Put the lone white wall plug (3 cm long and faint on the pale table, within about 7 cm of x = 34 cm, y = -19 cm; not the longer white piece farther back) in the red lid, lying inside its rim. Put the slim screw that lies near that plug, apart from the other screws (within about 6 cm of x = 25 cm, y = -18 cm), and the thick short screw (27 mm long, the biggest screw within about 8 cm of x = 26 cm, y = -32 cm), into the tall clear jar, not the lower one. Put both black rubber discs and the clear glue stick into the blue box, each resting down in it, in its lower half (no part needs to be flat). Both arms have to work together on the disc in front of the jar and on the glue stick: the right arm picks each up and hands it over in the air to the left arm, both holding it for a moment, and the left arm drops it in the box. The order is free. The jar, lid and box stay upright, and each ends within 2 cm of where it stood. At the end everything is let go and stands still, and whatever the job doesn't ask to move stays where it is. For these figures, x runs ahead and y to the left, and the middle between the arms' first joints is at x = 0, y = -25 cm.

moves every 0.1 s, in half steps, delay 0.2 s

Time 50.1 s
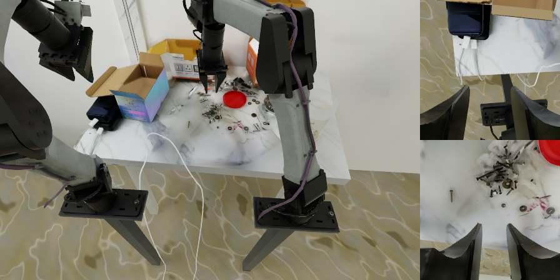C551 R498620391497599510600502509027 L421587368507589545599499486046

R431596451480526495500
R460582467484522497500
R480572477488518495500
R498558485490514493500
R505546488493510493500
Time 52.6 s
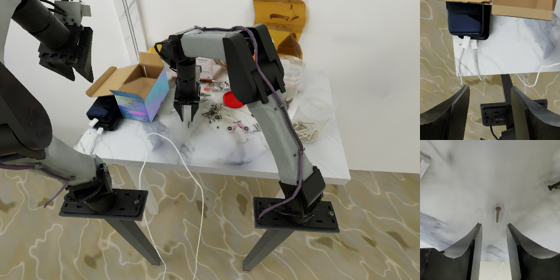C551 R483639383498600501600502496027 L421587368507589545599499486046

R505504497
R504504498
R503504497
R503504497
R503504497
R503504497
R503504497
R503504497
R503504497
R503504497
R501512499499504499500
R499522499500508500500
R499532499499506499500
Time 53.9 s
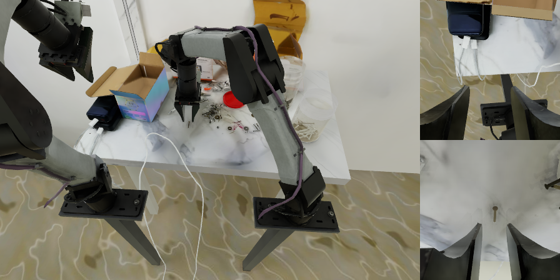C551 R484639382499600500600501495027 L421587368507589545599499486046

R497540500
R491534510
R489528512504502504500
R487514515506502505500
R487504515507502507500
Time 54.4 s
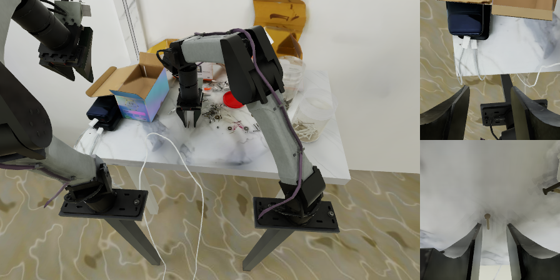C551 R485643380502600496600497493027 L421587368507589545599499486046

R487506515507502507500
R487506515507502507500
R487506515507502507500
R487506515507502507500
R487506515507502507500
R487506515507502507500
R488506513506502505500
R489504512506502505500
R489504512506502505500
R488504513506502505500
R488506513506502505500
R488506513506502505500
R488506513506502505500
R488506513506502505492
R488506513506500505492
R488506513507500504484
R491504513507500504487
R495504512506500503489
